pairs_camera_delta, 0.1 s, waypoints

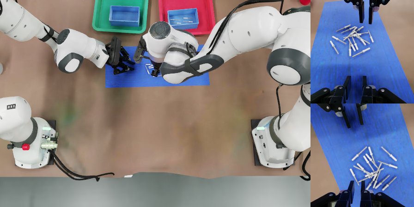R 16 -155 1262, 0 24 97, 32 -92 23, 16. L -112 -176 1316, 70 24 67, -11 97 -23, 24. Camera 1257, -1 -23 -97

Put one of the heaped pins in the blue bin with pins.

R: position x=+0 y=+9 z=+3 rotation rx=+0.8 ry=-1.5 rz=-9.1 grip=+1 | L: position x=+1 y=-2 z=+3 rotation rx=+0.0 ry=-0.6 rz=+0.0 grip=+1
